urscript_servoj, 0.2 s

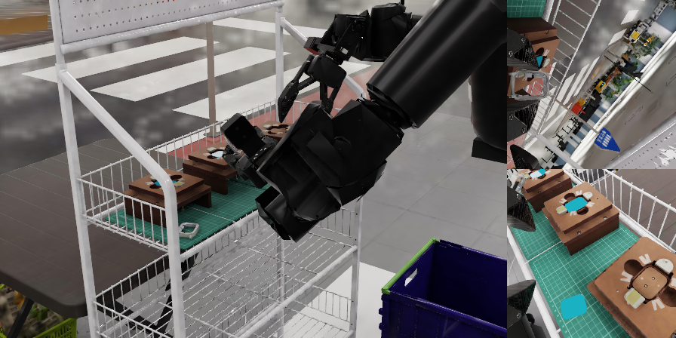R joints -33 -40 36 -86 -148 27 -63, 525 -149 154, 27 46 -85, -57 -63 -52, 60. L joints -32 35 -81 -83 86 -34 -1, 560 14 162, 82 -57 -3, -43 -67 61, 36. Camera -200 1057 624, 53 -76 -38, -82 -57 0
servoj([-0.5712, -0.6946, 0.6313, -1.5000, -2.5822, 0.4685, -1.1073]) # right
rq_move(98) # right
servoj([-0.5631, 0.6151, -1.4206, -1.4438, 1.5031, -0.5857, -0.0209]) # left
rq_move(160) # left

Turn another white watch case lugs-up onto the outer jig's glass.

servoj([-0.5440, -0.7586, 0.6626, -1.5644, -2.4236, 0.4013, -1.1404]) # right
rq_move(96) # right
servoj([-0.7561, 0.5845, -1.4621, -1.5098, 1.5011, -0.2989, 0.3442]) # left
rq_move(187) # left
